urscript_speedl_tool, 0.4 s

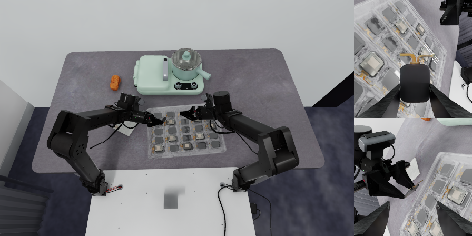R 46 765 439, -91 36 19, 41 77 49, 54. L -67 816 424, 89 46 2, 38 -71 -59, 34. Camera 916, 1 88 48, 100 -2 0

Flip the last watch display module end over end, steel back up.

speedl(in_tool([0.011, -0.021, 0.021, 0.22, 0.26, 0.50]), a=5) # right
rq_move(95) # right
speedl(in_tool([0.036, 0.041, 0.003, -0.23, 0.42, -0.56]), a=5) # left
rq_move(175) # left
